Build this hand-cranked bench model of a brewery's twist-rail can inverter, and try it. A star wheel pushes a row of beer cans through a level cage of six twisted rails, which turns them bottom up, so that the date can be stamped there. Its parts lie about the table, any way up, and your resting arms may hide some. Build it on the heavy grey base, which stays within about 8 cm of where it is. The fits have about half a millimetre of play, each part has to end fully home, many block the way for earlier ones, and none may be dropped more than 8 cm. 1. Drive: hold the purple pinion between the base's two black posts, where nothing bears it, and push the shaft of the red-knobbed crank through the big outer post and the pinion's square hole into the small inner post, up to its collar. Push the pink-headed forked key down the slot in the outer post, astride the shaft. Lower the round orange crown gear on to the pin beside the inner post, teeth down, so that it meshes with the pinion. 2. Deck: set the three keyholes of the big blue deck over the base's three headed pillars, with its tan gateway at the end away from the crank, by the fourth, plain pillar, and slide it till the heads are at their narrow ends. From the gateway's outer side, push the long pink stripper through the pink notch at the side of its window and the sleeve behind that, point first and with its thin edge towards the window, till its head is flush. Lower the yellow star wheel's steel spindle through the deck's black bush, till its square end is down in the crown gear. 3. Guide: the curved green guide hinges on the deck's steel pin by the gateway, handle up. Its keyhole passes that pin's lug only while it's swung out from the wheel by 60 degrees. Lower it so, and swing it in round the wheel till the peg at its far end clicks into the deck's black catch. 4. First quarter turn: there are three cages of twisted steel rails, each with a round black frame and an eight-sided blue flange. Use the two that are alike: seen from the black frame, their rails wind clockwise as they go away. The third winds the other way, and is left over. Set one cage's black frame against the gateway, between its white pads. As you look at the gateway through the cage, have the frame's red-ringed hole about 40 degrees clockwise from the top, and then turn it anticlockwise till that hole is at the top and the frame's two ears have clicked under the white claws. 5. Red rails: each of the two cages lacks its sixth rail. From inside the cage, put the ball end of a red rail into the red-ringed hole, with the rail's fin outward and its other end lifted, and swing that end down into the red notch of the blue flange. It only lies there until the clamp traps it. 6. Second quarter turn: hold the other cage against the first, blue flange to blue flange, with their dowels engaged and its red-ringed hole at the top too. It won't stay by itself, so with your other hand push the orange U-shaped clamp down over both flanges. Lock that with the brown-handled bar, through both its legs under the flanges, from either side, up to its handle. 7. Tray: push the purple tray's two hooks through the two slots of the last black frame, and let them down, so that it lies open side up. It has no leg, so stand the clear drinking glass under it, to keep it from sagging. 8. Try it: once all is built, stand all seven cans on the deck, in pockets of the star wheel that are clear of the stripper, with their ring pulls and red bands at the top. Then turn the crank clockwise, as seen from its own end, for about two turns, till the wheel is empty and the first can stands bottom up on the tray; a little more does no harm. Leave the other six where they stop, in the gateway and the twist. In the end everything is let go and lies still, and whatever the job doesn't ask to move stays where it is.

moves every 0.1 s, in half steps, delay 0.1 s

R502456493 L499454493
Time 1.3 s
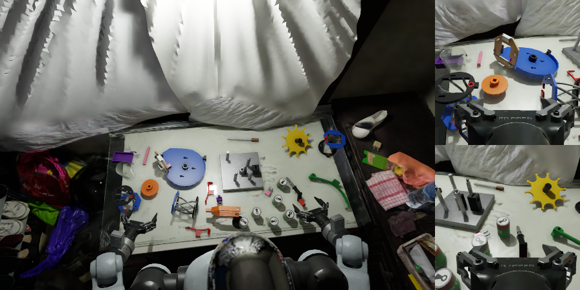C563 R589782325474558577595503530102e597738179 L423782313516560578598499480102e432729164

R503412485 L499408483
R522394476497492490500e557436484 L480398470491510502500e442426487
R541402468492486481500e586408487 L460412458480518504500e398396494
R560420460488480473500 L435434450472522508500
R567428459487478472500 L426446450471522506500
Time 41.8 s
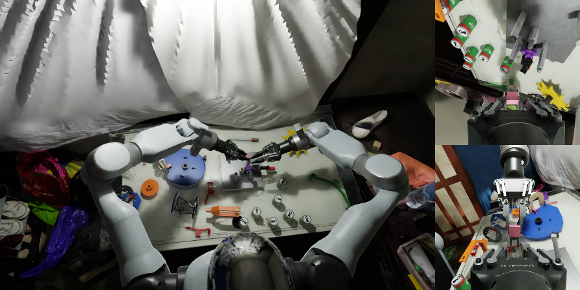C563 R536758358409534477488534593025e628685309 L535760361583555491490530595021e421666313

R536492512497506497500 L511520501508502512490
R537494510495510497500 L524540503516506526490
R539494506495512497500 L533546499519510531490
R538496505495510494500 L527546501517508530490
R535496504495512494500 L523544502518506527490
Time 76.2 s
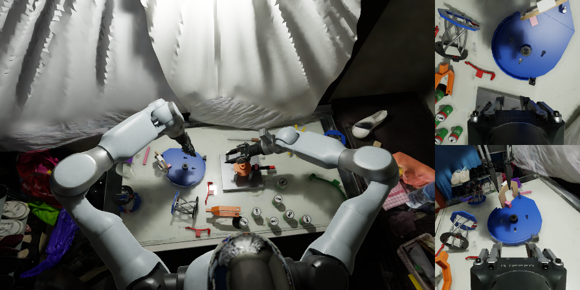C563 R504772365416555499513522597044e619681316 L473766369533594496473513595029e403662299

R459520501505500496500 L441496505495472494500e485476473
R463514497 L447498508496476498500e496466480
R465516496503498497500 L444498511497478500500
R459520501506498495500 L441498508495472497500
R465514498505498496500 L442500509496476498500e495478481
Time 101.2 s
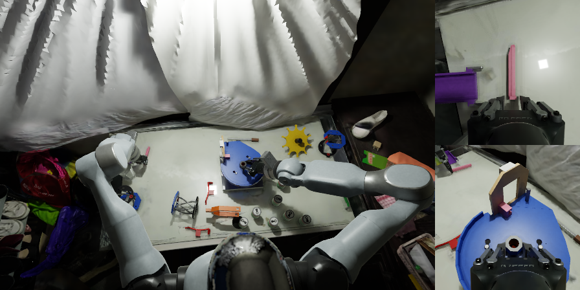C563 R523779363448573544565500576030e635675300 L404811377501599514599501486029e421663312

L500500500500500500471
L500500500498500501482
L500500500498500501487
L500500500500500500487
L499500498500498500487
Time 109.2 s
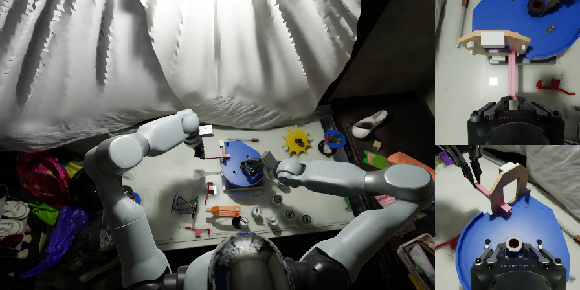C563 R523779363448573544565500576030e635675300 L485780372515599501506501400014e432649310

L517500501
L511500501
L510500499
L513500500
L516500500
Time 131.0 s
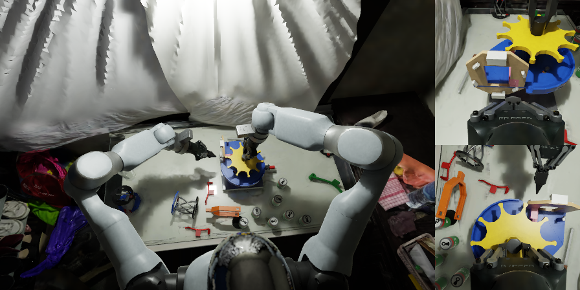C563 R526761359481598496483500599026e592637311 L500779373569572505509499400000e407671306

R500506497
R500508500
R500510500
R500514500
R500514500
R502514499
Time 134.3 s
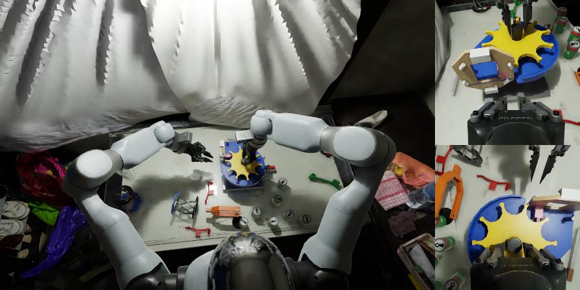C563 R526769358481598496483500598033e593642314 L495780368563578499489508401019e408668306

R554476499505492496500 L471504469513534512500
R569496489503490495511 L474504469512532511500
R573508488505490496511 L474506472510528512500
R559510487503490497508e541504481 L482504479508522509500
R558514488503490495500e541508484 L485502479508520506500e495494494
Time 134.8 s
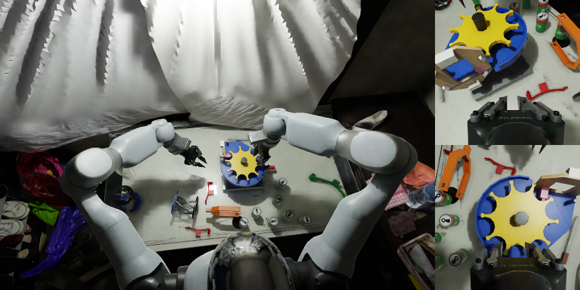C563 R543767357485599500474496596043e601638307 L487782361552585492459516410019e409663305

R562518487503490495500 L479504476509522508500e494494492
R561520485503490497500 L483502477508522506500
R563520488505490496500 L485502479508524509500
R566520489505490496500 L479506476509524511500
R562518487503490497500 L483502477509522508500
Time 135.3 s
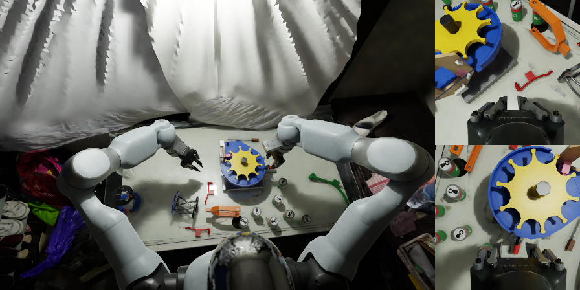C563 R559772355489599503463493593043e610639302 L482783356542590490440519423019e409660304

R565520487503490495500 L482504476508522506500
R566520489503488495500 L479504476508524509500
R562520487505490496500e540512476 L481502477508522509500
R563520488505492496500e543514474 L483502477509524508500
R564520486503490497500 L481504474509526508500
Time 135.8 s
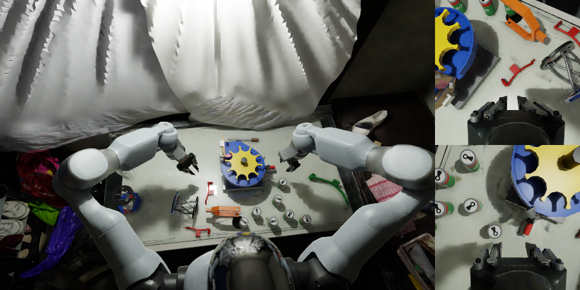C563 R574776353493600506454492589043e617640297 L477784352533594490425520437019e409657302

R561518488505490496500 L482504476506522508500
R562520490505490496500 L482504476508522509500
R565522487505488496500 L479504476509524508500e483498486
R563520488505490496500 L484504474508522506500e480502486
R562520487503492497500 L484504474506522508500
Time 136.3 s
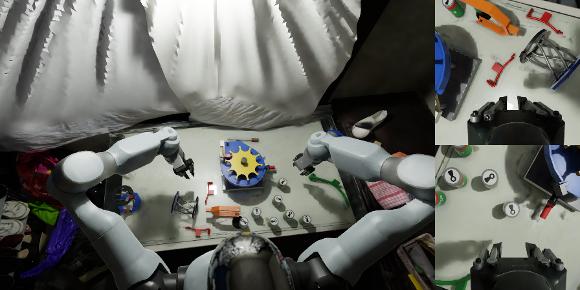C563 R593782351496599510444490582043e626643290 L470786346523597492411517458019e408654299

R566520489505490496500e537520469 L487502475509524508500
R563520488505490496500e537520469 L485502476509522508500
R559520489503490497500 L482504473508522509500
R565520490505490496500 L481504474508524509500
R565518490505492496500 L482502476508522506500
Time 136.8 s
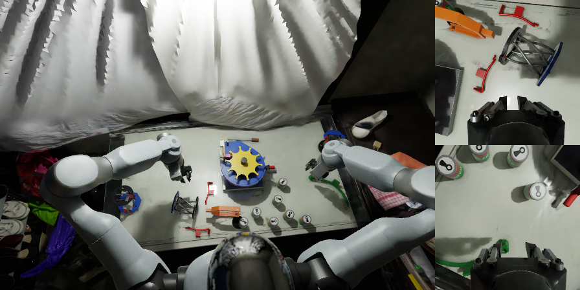C563 R608787349499599514436489576043e632646284 L465786342514599496403512477019e405652296

R563518488505492496500 L484504474508522506500e480502483
R569520492506490495500 L482504473508524509500
R565520490505490496500e528522468 L485504473506524508500
R563520488505490496500e528524468 L484502474509524508500
R563518491505492496500 L481504474509522508500
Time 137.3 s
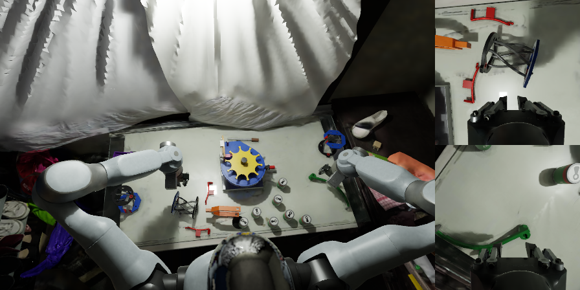C563 R626792346501598519427488567043e638650277 L459787337505600504400505501019e402651292

R560518491503492497500 L487504475506520508500
R539510496 L491504484504512505500
R533508496503498497500 L493502485503510503500
R531508497503496497500 L490502488504512505500
R532510494502496499500 L494502487503510503500
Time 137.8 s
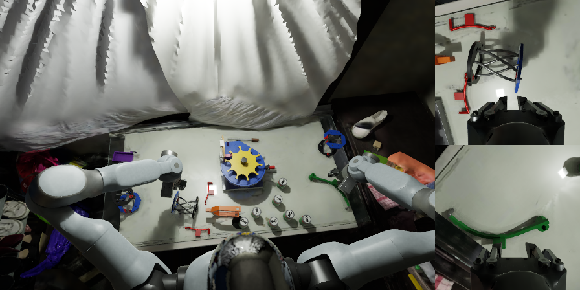C563 R637795345502598522423488562043e641652273 L456788333500600508401499515019e400651290

R526508497502496499500 L495502488501508502500
R521506498 L495502491504508502500
R516506497502498499500 L495502491501506502500
R514504498 L497500490501504502500e506490498
R513504497502498499500 L496500495e506488498
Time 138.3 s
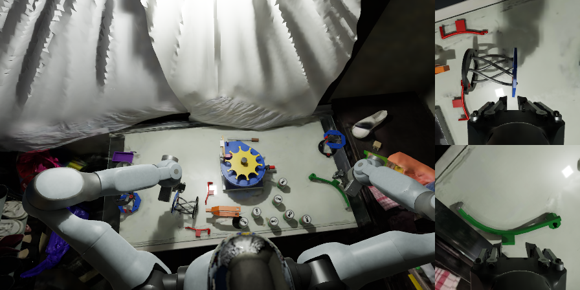C563 R642797344503597523421488560043e642653272 L454788332499599510402497520019e399651288

R514504498 L498500494501504502500
R514504498 L498502494501506502500
R510502499 L499500496
R504502499 L500500494
L500500497
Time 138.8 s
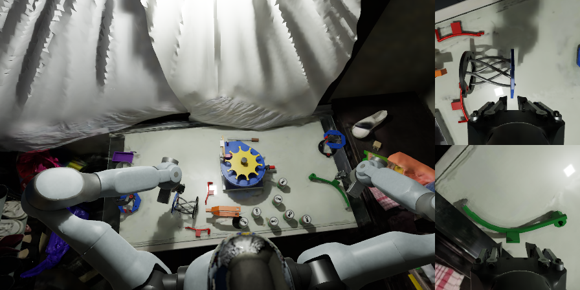C563 R645797344503597523420488559043e643654272 L454788331498599512403496523019e399649288

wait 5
R501518504500498500500
R502532509
R501530507
R501522507
R499520508
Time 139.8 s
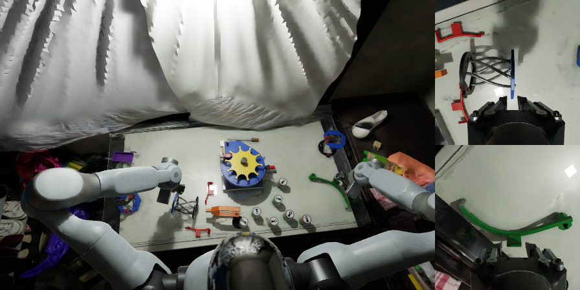C563 R645803345503597523420488559043e644658273 L454788331498599512403496523019e399649288

R501518507
R500514506
R500512506
R500512506
R501508504
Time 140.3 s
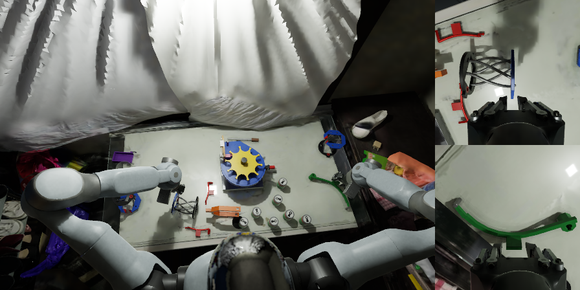C563 R645807346503597523420488559043e644661276 L454788331498599512403496523019e399649288

R501506504
R500508506
R500506503
hold
R500500503501500502460
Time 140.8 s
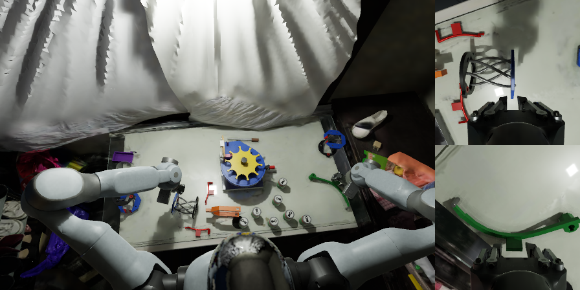C563 R645808346503597523420488559043e644662277 L454788331498599512403496523019e399649288

R500500503501500502460
R500500500500500500468
R500500500502500499471
R500500500500500500471
R500500500500500500471
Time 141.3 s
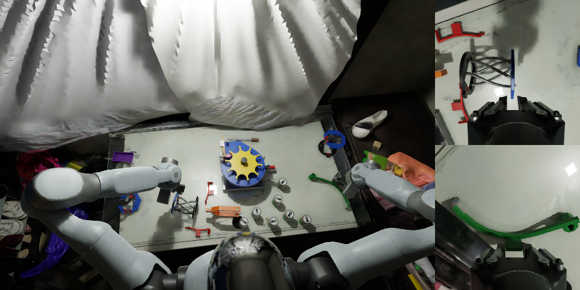C563 R645808347503597524420488558030e645662276 L454788331498599512403496523019e399649288

hold
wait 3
R497472503
R495444504
R467430536504486499490
R441434560508476501490
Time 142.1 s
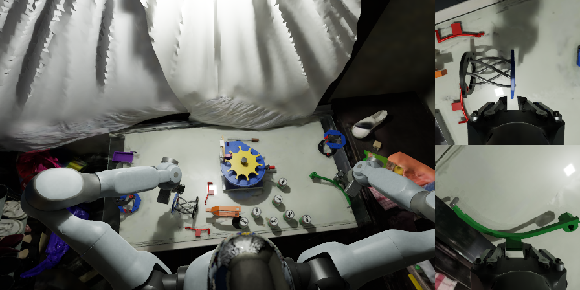C563 R644800349502597524418488556030e643658275 L454788331498599512403496523019e399649288

R434446561508476504490
R447458552507480502490
R453464547506480500490
R468476530503488500490
R467476533506488500490e497498505
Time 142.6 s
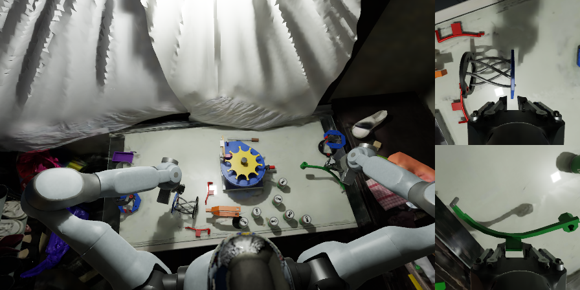C563 R631791361496595530410484541030e640654277 L454788331498599512403496523019e399649288

R457472539506484500490e495498510
R447466545507482502490
R466476531503488500490
R465478530504488499490
R454474536506484500490
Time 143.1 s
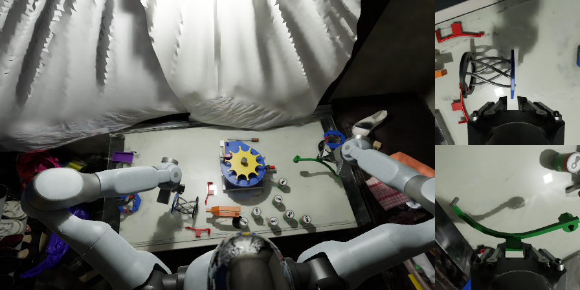C563 R622784369492594533406482529030e638652280 L454788331498599512403496523019e399649288

R442468543507480502490
R465480530504486499490
R464482528504488499490
R451478531507484499490
R440472540507480499490
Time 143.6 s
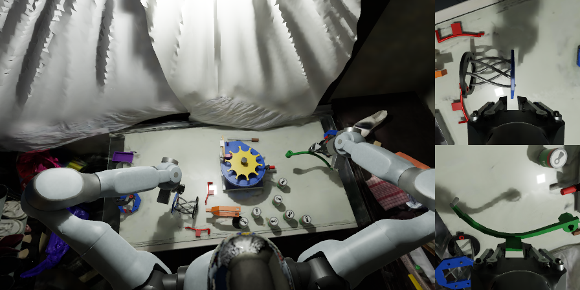C563 R612779378487592536403481515030e635650285 L454788331498599512403496523019e399649288

R459482526504486499490
R459484526504488499490
R448480531506484500490
R436474539507480499490
R459482526504488499490
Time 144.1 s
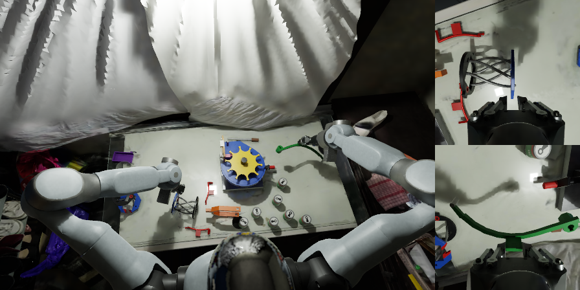C563 R598773387481590539402481498030e630648290 L454788331498599512403496523019e399649288

R457486523504488499490
R447484527507482499490
R433478533507480499490
R457486523504488499490
R454486523504486499490
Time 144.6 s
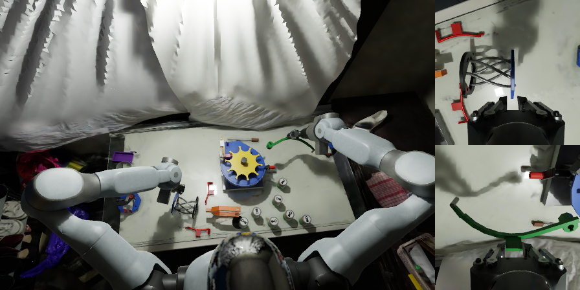C563 R586769394477589540403482484030e624647296 L454788331498599512403496523019e399649288

R444486526506484498490
R432480531506482498490
R454488520504486499490
R456490519503486497490
R443490522505484496490
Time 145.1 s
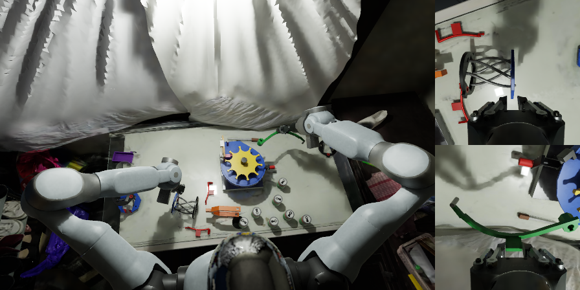C563 R574767400473588540406484471030e618646301 L454788331498599512403496523019e399649288

R425484529506482498490
R450490518504488499490
R453494516503488497490
R440496516503484495490
R423492520505482493490
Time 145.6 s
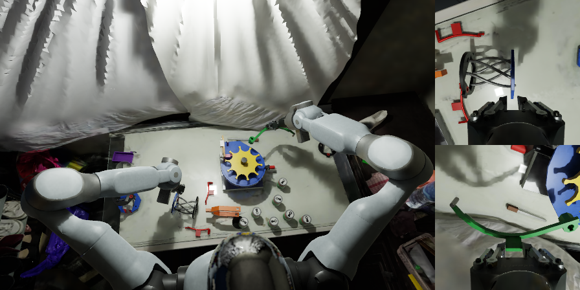C563 R561764405470587540410488459030e611645307 L454788331498599512403496523019e399649288

R449494514503488497490
R451496513502488496490
R442498515502486493490
R424496515503484495490
R448498510503490497490
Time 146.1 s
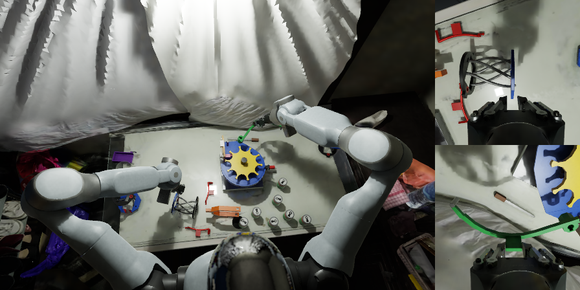C563 R544763409469587538416494446030e601645313 L454788331498599512403496523019e399649288

R460500508502490496490
R462498508502490496490
R460496508503492497490
R468500506502494499490
R475500505500494497490
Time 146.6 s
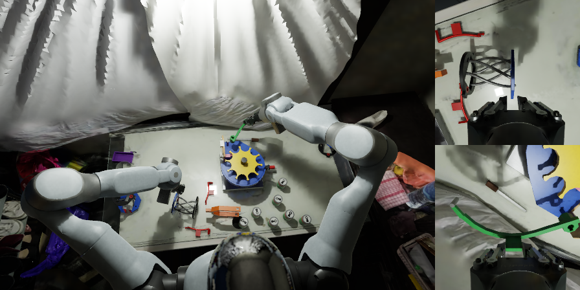C563 R536763411469587537419496441030e594645316 L454788331498599512403496523019e399649288

R480498504
R481498505502496499490
R484500503
R484500503
R484498503502496499490
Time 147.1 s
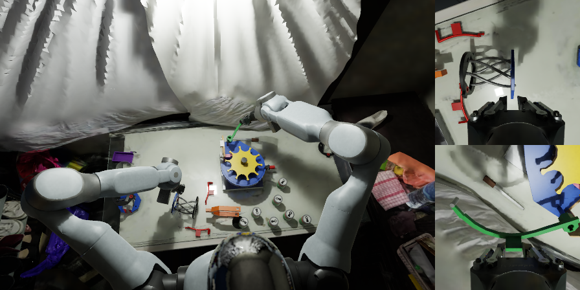C563 R532763412469588537421498438030e591646317 L454788331498599512403496523019e399649288

R484498503
R490500503
R494500502
hold
hold
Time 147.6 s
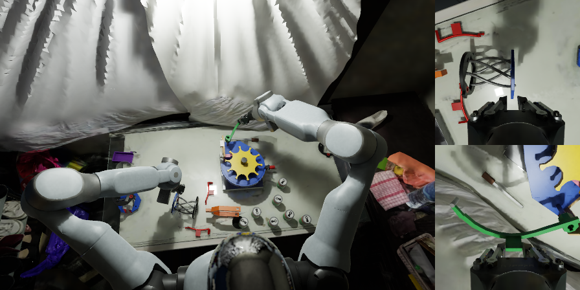C563 R530763413469588537422499437030e590646318 L454788331498599512403496523019e399649288

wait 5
R500504497
R500510497
R500514497499500498490
R500514497
R502508499
R504502502
hold
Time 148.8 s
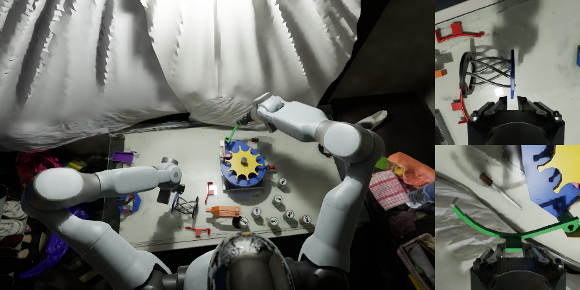C563 R529765412469588536422499437030e589647319 L454788331498599512403496523019e399649288

hold
hold
hold
R504500502
R505500503
R504500505
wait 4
R500502497
R499500496
hold
